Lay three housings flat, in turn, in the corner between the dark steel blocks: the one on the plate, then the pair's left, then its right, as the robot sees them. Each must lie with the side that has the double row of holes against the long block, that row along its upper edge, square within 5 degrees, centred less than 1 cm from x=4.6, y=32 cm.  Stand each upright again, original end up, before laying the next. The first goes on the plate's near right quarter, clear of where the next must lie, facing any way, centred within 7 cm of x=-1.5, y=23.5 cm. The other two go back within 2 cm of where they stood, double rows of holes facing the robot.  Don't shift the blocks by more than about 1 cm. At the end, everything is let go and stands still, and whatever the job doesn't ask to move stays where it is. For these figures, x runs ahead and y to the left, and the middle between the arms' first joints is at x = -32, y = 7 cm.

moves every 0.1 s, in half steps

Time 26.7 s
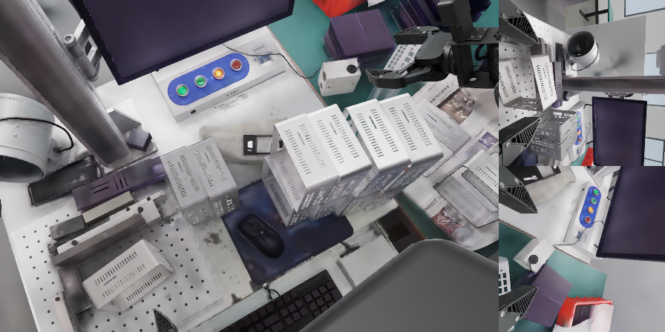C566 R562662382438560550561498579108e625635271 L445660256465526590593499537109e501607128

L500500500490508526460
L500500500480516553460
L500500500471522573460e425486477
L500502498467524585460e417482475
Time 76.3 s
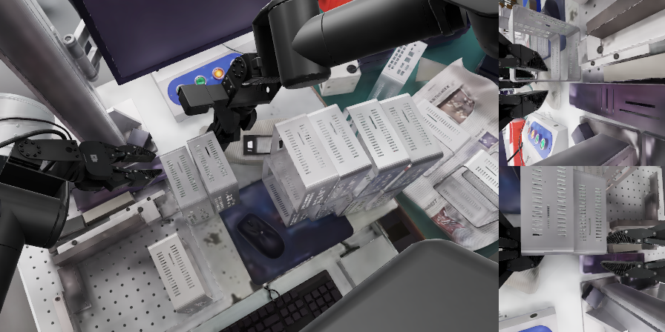C566 R474686337458589480458500591003e566575326 L449681326564571530457500590034e418616223

R500496502
R500496502
R500496502
R500496502
R500496502
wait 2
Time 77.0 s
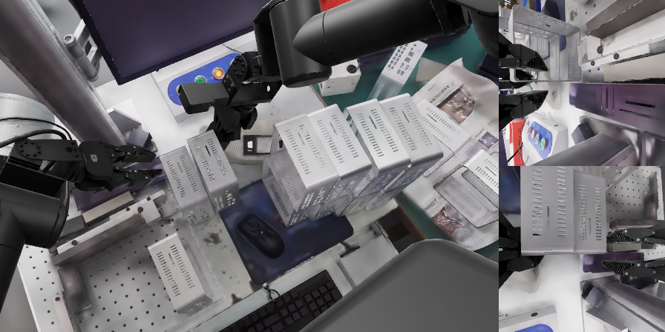C566 R475685337458588480458500591003e567574326 L449681326564571530457500590034e417616223

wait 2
R503476503502498500498 L495488495502496498500
R509452504504496499498 L488476489505492497500
R515434514509494498498 L485470484509488496500
R517430516513492497498 L493470484512484494500
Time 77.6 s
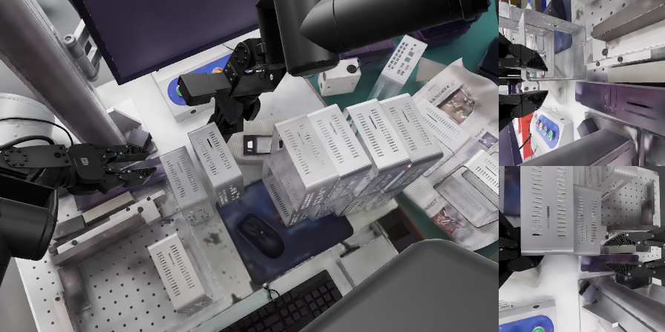C566 R477676338459590482455497589003e570568325 L447675325563567539451496587034e415615217

R516436518513492495498 L498474483510486494500
R506434512516490493498 L498472483510486494500
R497430512520488492498 L497468485510486494500
R490426508520484492498 L497468485510486492500
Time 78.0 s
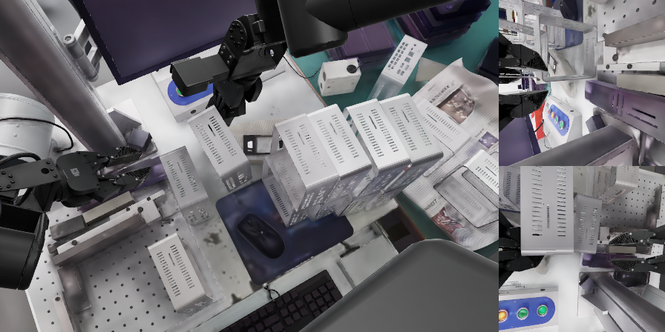C566 R478662340465593490447489584003e570558323 L446668322562561550441493581034e412614206

R491452504513490497498 L498482489507490495500
R479448493513484495498 L502476484510488494500
R471436481519474488498 L506456481516480491500
R451426464521466490498 L507450479518478492500
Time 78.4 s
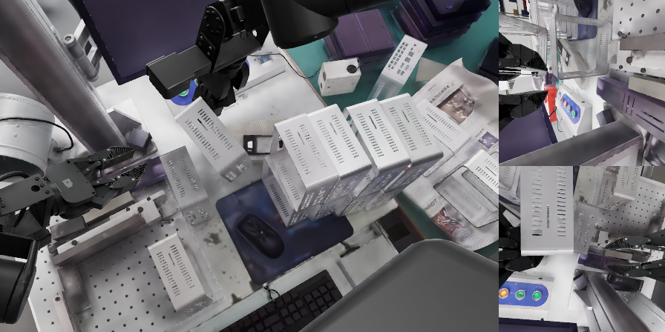C566 R473650338471596495435484574003e566549319 L446660320557552564431488572034e410613196

R447436453516464491498 L513452480519480490500
R447462453514468491498 L509456477516482491500
R449480464514476493498 L506466475513484495500
R458492470512482492498 L503474478511488496500
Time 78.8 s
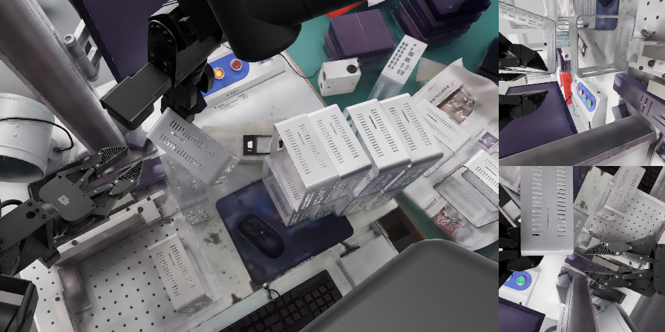C566 R463643329478597499420482558003e556544314 L447651317551540576422484560034e409609185

R475496484507490495498 L505490485505494497500
R478500489507494497498e480512500 L502492484502494498500
R477504491507496497498e479516501 L502486484504492499500
R476508480505494497498 L502488484504494501500
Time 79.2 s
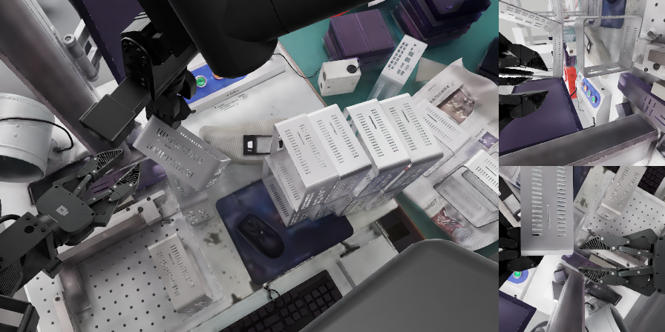C566 R459643326480598503417481553003e551545313 L447648315547537580419483555034e409606180

R481508485505496497498 L504492484502496500500
R485506493505498497498 L501492488502496498500
R491504496e494518507 L502496492
R493502494e498520510 L502498492502496500500
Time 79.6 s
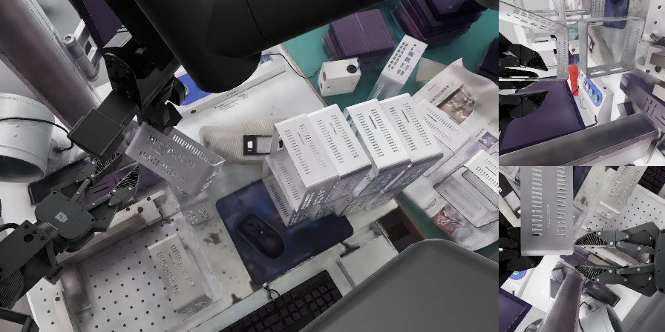C566 R456643325481598505416481550003e547546312 L447646313545535582417482553034e409604177

R492504490500500500498 L502494492504496501500
R490502490 L504494491502496498500
R490502490 L504496493502496498500
R493502494 L504498493
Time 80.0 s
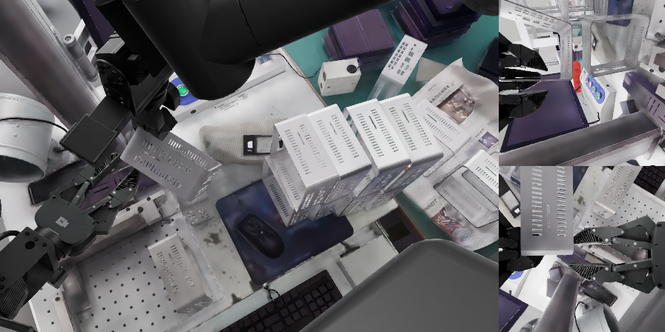C566 R454643323481598505415481550003e547548312 L447644312543532584415481550034e409602175

Re499512506 L503502495
Re501512506 L500502498
hold
hold
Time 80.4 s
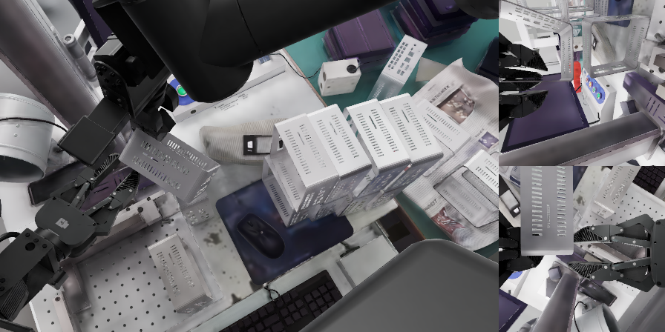C566 R454643323481598505415481550003e546549313 L447644312543532584415481550034e409602175

R503502503
R503502503
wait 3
L509508516
L517514535498498502500
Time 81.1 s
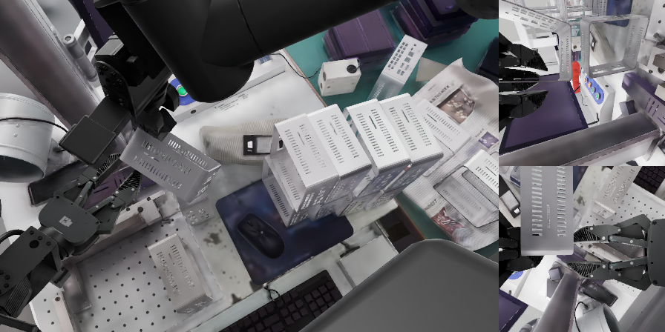C566 R454643323481598505416481550003e547549313 L448646313542533584415481550034e409604177

L519514541
L516508536
L512510529
L508506518
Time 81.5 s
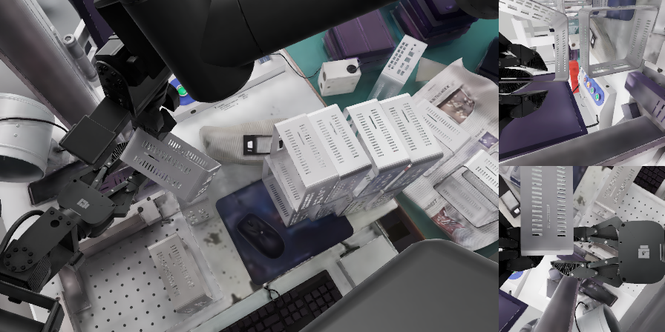C566 R454643323481598505416481550003e547549313 L452648320542534584415481550034e410610183

L507506516
L505506515
L507504516
L505504515
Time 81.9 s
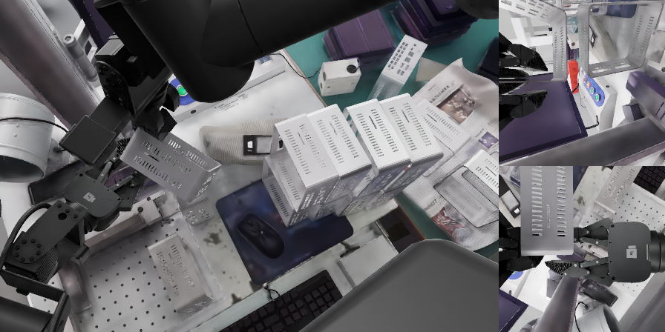C566 R454643323481598505416481550003e547549313 L453649323542534584415481550034e411613185

L504504511
L504504511
L505506513
L504502509
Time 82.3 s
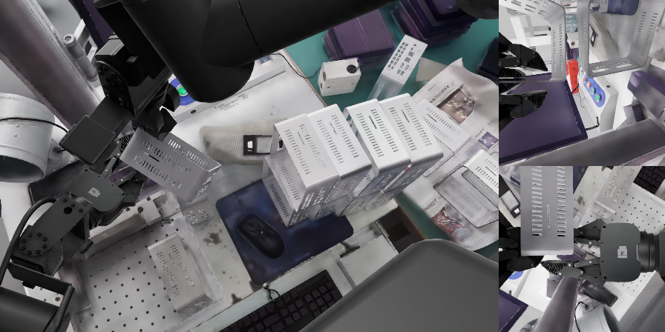C566 R454643323481598505416481550003e547549313 L454650325542534584415481550034e411614187

L501502504500500500466
L500500502500500500466
L500500502500500500476
L500500502500500500495
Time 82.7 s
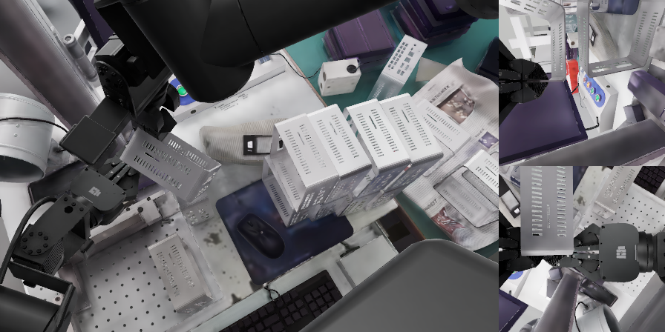C566 R454643323481598505416481550003e547549313 L454650325542534584415481550003e411614188

hold
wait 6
R498500500500498500532
R498500500500498500532
R500500500500500500526
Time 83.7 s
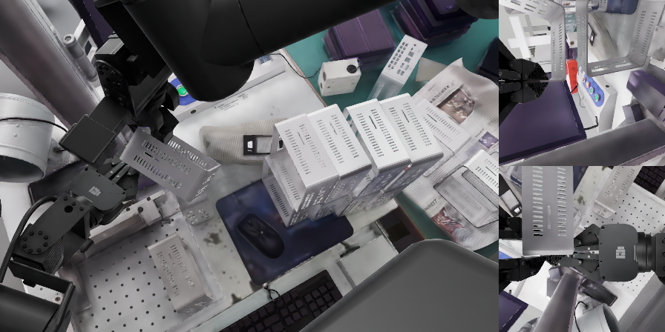C566 R454643323481598505415481550028e547549313 L454650325542534584415481549003e411614188

R500502500500500498510
hold
hold
hold
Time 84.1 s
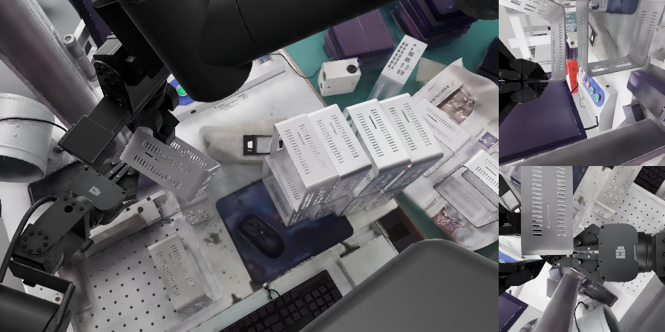C566 R454643323482598506415481550033e546548312 L454650325542534584415481549003e411614187

hold
R505478497 L494500488499494496498
R509454496 L487502477497488493498
R509436498 L485510468495478487498
R508434500 L489512469492472482498
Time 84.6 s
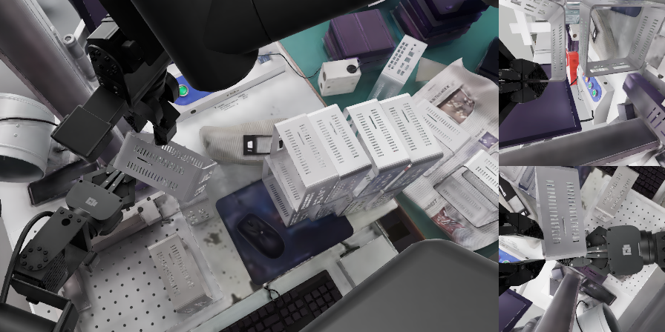C566 R456635322483598505415482550033e549545312 L451650321533533588408489539003e411612183

R506444499e524488503 L497516467490470479498
R506454501e521494507 L499516469492468480498
R501476496 L501518469490470479498
R500490500 L501518467488470479498
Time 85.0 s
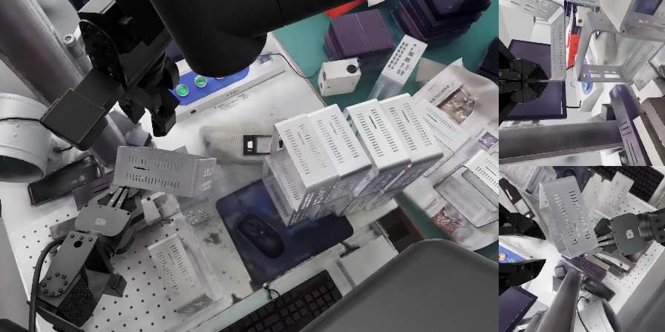C566 R457629322482598505415482550033e552543312 L449653315516535592401505516003e412611177

R500496500 L497516467490468479498
R500496500 L500518465490468479498
R500496502 L498520463488470481498
R500496502e506510510 L499518461488470481498
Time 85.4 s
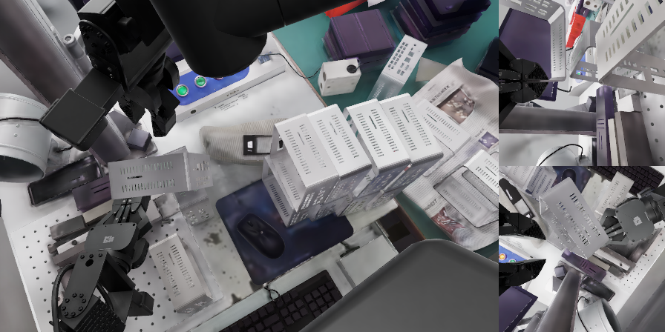C566 R457628322482598506415481550033e552543312 L448656308499541591402519491003e413612174

R500496502e506512510 L496518462490470479498
R501502496 L498522463488470479498e514516483
L496524462486470478498e516518485
L496518464489470477498
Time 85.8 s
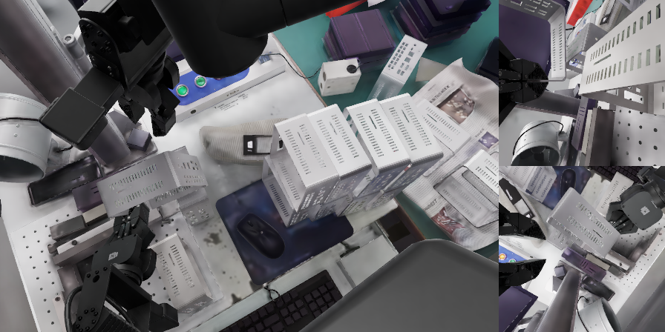C566 R457628322482598505415482550033e552544313 L446661301485550586411532466003e415614171

L493518466489470477498
L493520468489472477498
L492518472489472475498
Re504512509 L490518473489472475498
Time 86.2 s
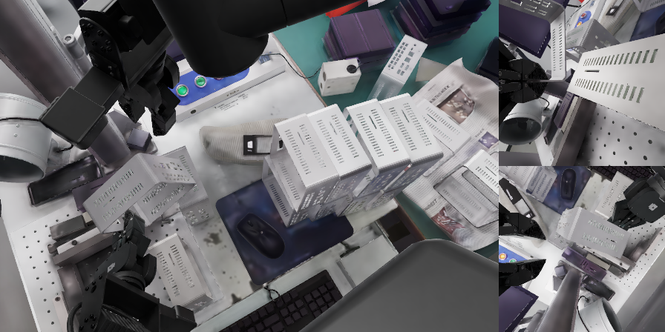C566 R457628322482598506415481550033e552545313 L443665294477560577428542445003e417617170

Re504514509 L489516477487474475498
R499502496 L486518478487474475498
L483512484489474475498
L485514484488476473498
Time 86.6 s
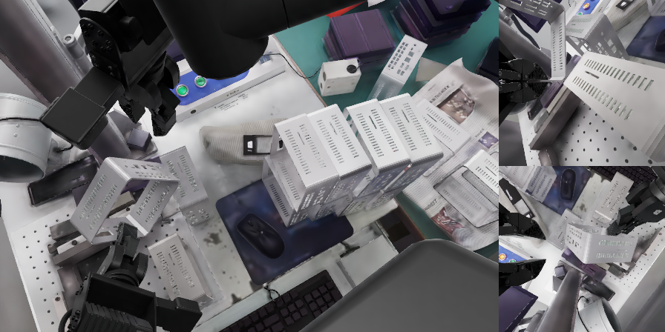C566 R457628322482598505415482550033e553546314 L441669289476572565449548428003e418619171

L482512488488476473498
L478512489487476475498
L478510489489476475498
L478510489490476473498
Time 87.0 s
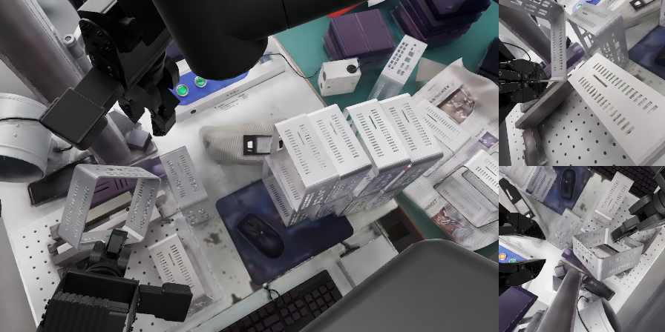C566 R457628322482598506415481550033e553546314 L437672286482582554473548417003e419620172

L482512488488476471498
Re505512507 L482512488488476471498e508514502
Re504514509 L484510488490478473498e509512498
L485510484488478471498
